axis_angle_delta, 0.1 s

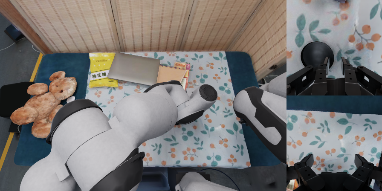R 335 -436 202, 0 1 -100, -100 -5 0, 85. L 358 -235 52, 0 0 -100, 4 -100 0, 25. Camera 144 -13 896, 36 1 -93, 0 -100 -2

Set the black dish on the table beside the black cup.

right gripper: 8.5
left position: -0.2 0.2 3.1; rotation: 0.01 1.00 -0.08 0.5; gripper: 6.6
